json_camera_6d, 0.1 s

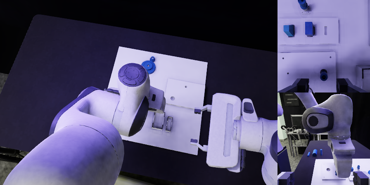R 164 95 599, -93 -8 35, 21 -92 33, 77. L -9 50 770, 2 33 94, 97 20 -9, 36. Camera 807, 0 -33 -94
{"right": {"position": [0.164, 0.095, 0.599], "rotation": [-0.300, -0.379, -0.875, 0.206, -0.922, 0.329], "gripper": 0.077}, "left": {"position": [-0.009, 0.050, 0.770], "rotation": [0.222, -0.921, 0.320, 0.975, 0.202, -0.094], "gripper": 0.036}}

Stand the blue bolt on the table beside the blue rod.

{"right": {"position": [0.164, 0.095, 0.599], "rotation": [-0.300, -0.379, -0.875, 0.207, -0.922, 0.329], "gripper": 0.078}, "left": {"position": [-0.006, 0.055, 0.782], "rotation": [0.204, -0.924, 0.323, 0.979, 0.192, -0.069], "gripper": 0.036}}
